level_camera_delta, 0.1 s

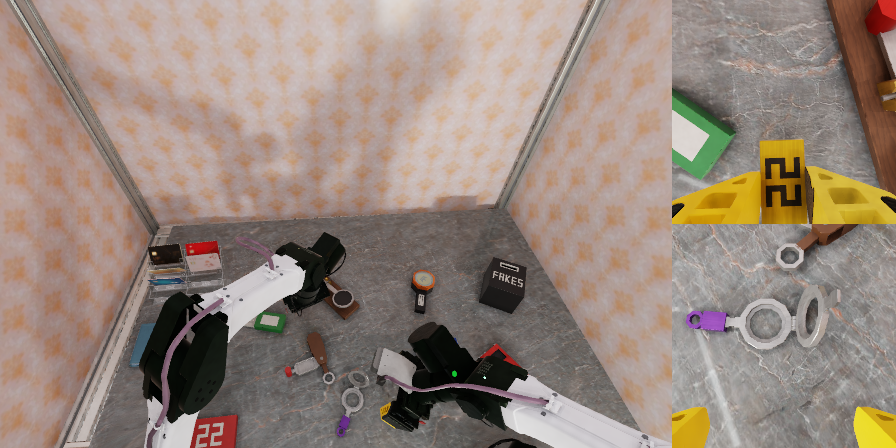R 104 717 223, -56 81 17, 33 3 94, 73. L -93 717 434, -19 93 31, 89 2 46, 22. Camera 800, -1 72 69, 100 1 0

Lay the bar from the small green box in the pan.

R500500500500500500501 L555487525508529493494
